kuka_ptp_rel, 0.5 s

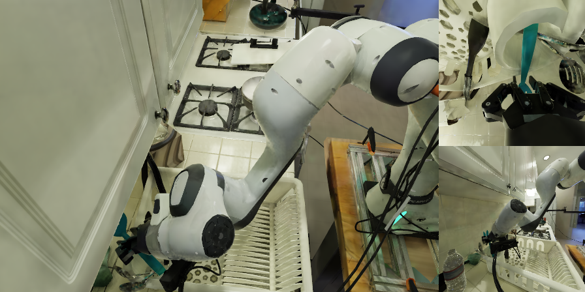R joints 8 37 19 -100 -90 142 123, 715 265 133, 69 -21 -69, 42 90 14, 38. Camera 447 557 852, 9 -65 -75, -99 -14 0

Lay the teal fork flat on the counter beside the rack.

GRIP(0.4)
